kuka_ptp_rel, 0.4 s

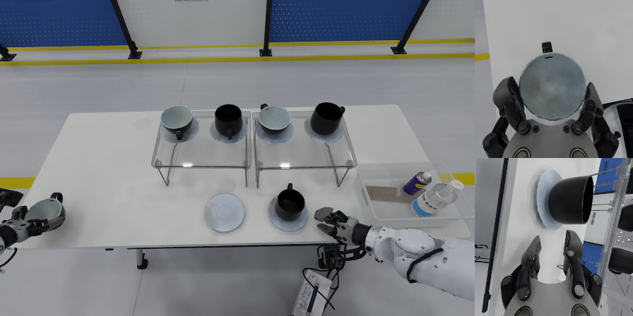R joints -10 -28 -37 -94 -94 16 -8, 427 -210 52, 55 64 -54, 55 21 81, 44. L joints 72 -25 -65 -49 31 -38 -8, 449 628 76, 75 -14 -65, -19 -98 0, 114. Camera 157 31 780, 57 1 -82, -1 -100 -2

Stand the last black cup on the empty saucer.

R: PTP_REL {A1 0.71, A2 -0.24, A3 -1.49, A4 -0.58, A5 -16.71, A6 0.12, A7 7.78}
R: GRIP(22.2)
L: PTP_REL {A1 0.05, A2 0.03, A3 0.07, A4 -0.03, A5 -0.05, A6 0.04, A7 0.06}
L: GRIP(72.7)
